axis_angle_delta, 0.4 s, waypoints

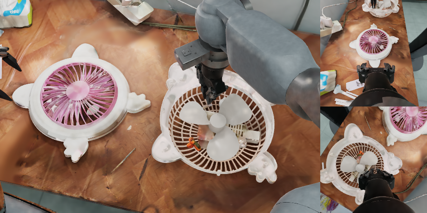R 554 -61 56, 0 0 -100, 67 74 0, 15. L 409 393 59, 13 -41 -90, -96 -29 0, 86. Camera 16 -161 986, 45 19 -87, 39 -92 0

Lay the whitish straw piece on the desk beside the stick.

right position: 0.3 0.0 -3.2; rotation: 0.01 -0.04 -1.00 1.9; gripper: 1.6
left position: 0.0 0.0 0.0; gripper: 8.6
